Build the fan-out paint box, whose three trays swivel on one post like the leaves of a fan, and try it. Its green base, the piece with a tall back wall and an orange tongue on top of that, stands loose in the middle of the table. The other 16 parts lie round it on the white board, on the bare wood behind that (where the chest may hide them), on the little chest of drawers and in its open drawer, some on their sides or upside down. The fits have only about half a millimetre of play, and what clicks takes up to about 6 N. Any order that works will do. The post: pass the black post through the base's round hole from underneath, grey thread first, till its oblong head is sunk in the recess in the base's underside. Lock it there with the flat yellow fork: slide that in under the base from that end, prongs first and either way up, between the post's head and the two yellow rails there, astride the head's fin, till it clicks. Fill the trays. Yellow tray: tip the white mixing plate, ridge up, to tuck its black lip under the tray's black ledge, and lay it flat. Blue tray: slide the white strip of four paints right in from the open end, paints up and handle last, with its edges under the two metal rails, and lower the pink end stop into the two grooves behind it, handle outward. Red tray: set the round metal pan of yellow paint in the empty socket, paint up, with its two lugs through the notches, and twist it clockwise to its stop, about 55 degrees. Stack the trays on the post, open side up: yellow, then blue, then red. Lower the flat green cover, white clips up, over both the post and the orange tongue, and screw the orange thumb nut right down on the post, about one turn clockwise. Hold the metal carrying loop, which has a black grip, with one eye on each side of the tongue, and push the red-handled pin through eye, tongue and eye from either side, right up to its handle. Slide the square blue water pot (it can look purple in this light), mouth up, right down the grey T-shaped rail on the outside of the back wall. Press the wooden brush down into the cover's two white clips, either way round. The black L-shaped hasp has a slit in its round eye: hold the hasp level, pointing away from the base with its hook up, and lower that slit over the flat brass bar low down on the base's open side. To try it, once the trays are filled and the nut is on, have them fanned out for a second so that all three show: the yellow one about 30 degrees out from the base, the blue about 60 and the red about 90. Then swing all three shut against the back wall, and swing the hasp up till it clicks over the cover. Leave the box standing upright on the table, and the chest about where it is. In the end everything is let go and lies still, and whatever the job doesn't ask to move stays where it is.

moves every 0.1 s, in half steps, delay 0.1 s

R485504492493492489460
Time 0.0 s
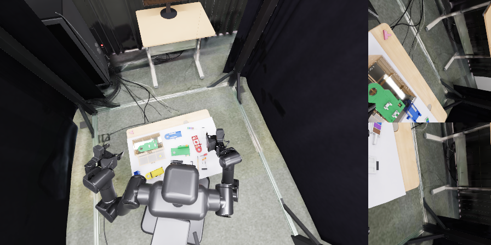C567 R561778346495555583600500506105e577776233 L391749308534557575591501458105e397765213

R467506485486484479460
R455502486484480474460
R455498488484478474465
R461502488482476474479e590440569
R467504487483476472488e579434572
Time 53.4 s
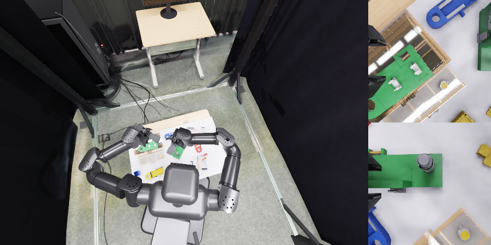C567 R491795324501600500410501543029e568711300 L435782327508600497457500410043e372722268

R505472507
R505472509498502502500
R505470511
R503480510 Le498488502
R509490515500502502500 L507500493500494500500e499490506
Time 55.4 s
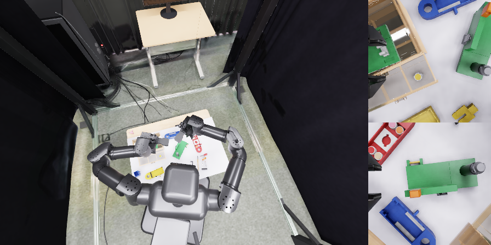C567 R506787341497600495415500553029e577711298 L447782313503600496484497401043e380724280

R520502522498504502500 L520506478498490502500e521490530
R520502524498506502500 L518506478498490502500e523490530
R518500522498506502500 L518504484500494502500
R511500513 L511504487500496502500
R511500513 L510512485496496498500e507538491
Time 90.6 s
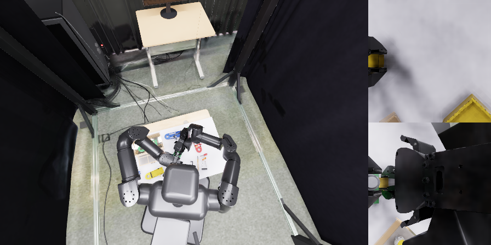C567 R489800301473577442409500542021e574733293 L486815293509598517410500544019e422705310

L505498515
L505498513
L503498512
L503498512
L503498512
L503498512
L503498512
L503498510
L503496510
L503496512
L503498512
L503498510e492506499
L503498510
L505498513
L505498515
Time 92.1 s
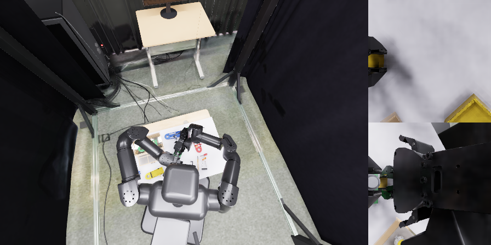C567 R489800301473577442409500542021e574733293 L487816293509598517410500544019e421706310

L506498517
L506496517
L505496515
L505496515
L505496515
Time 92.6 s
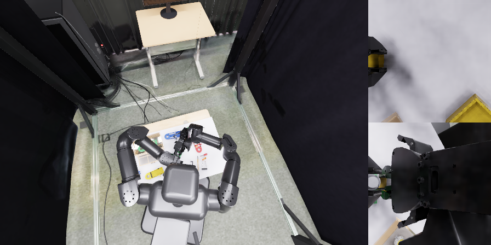C567 R489800301473577442409500542021e574733293 L487816294509598517410500544019e421706310

L505496515
L505496515
L505496515
L505496515
L505496513
L505496513
L505496515
L505496515
L505496513
L505496513
L507496515
L506496517
L506496519
L506496519
L506496519
L506496517
L506496517
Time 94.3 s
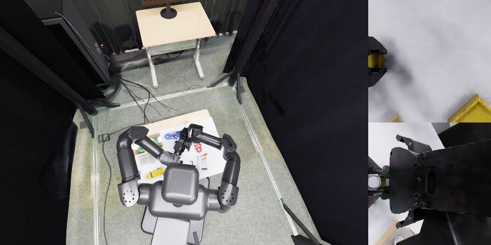C567 R489800301473577442409500542021e574733293 L487816295508598517410500544019e421705310

L506496517
L506496517
L507496515
L505496515
L505496515
L507496515
L507496515
L505496515
L505496515
L507496515
L506496517
L506496519
L508496519
L508494519
L508494519
L506494519
L506494517
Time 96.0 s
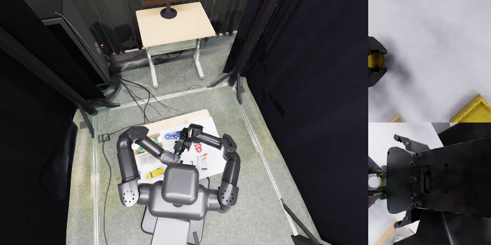C567 R489800301473577442409500542021e574733293 L487816295508598517410500544019e422705310

L508494517
L506496517
L506496517
L506494517
L506494517
L506496517
L506496517
L508494517
L506494517
L506496517
L508496519
L508494521
L510494521
L510494521
L510494521504496496500
L508494521504496496500
R500502498 L508494521504498496500
R502504498 L508494521
R502504498 L508494519
R500504498 L508494519504498498500
R500504498 L508494519504498498500
R500504498 L508494519504498496500
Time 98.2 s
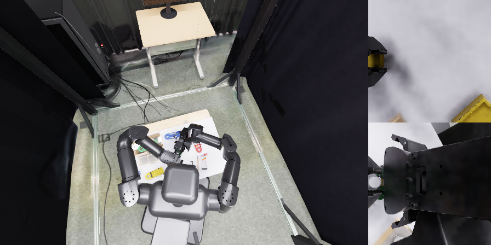C567 R489800301473577442409500542021e574733293 L487816295508598516410500544019e422705310

R500504498 L508494519504498496500
R500504498 L508494519504498496500
R500504498 L508494519504498496500
R500504498 L508494519506498497500
R502504498 L508494519506498499500
R502504498 L508494517
R502504498 L508494517
R502504498 L505496511504498496518
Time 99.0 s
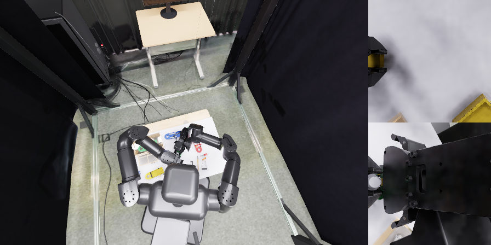C567 R489800301473577442409500542021e574733293 L487816296508598517410500544019e422705310

R502504498 L502498504504498496518
R502504498 L498500500502498498512
R502504500
R502504500 L495494493
R502504502 L491488485
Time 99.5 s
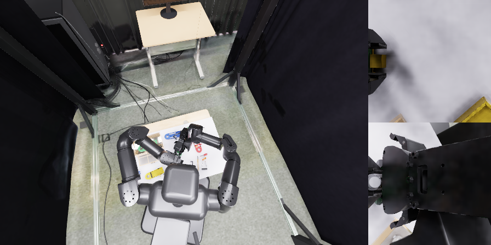C567 R489799301473576441409500542021e574733293 L488815296509598519410500543035e421705310

R502504502 L491490485
R503506506 L493486489
R503506506 L493480493
R505506509 L496478496
R505508509 L499480494
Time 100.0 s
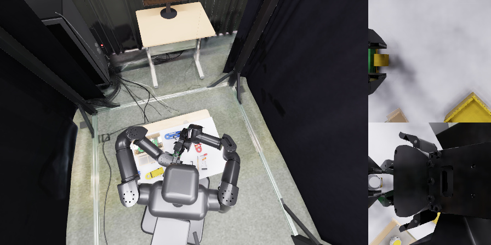C567 R489800300473576441409500541021e574733293 L486811293509598519409500542035e419704310

R505508509 L497482494
R503508506 L497484494
R503508506 L496488496
R505508507 L498488496
R505506509 L498488496
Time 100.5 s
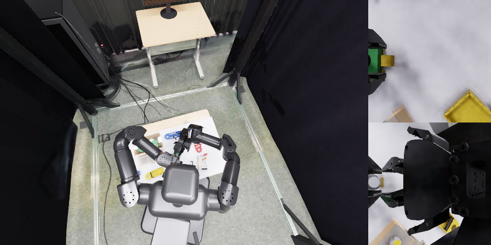C567 R488800300473576440409500541021e573734293 L486808292509598519409500542035e418701309

R505506509 L498488496
R505506509 L496490496e486500497
R505506507 L496492498e486500497
R505506507 L498494496
R505506507 L498492496
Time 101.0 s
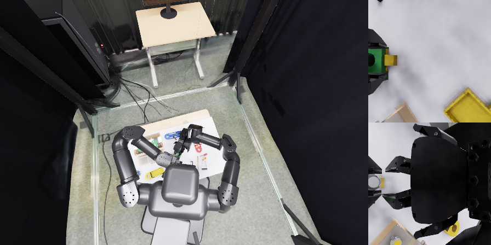C567 R488800300473576441409500541021e573734293 L486805292509598519409500543035e416701309

R505504507 L498492496
R505504507 L498494498
R505504507 L498494498
R505504507 L498494498
R505504507 L498494496
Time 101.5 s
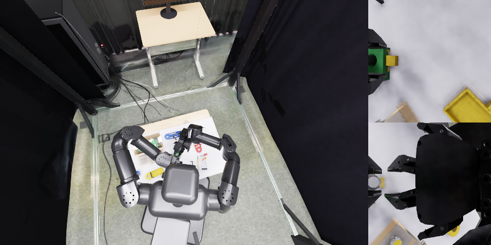C567 R488800300473576441409500541021e573734293 L486804292509598519409500542035e416700308

R505504507 L496496496
R504504504 L498496498
R504504502 L498494498
R504504502 L498494498
R502504502 L498494498
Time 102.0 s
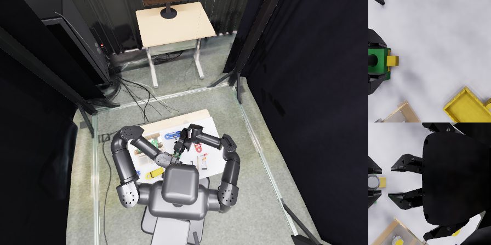C567 R489800301473576441409500542021e574734293 L485803291509598519409500542035e415699308

L496494498
L498496498
Re500510496 L498498498
Re500510496
hold
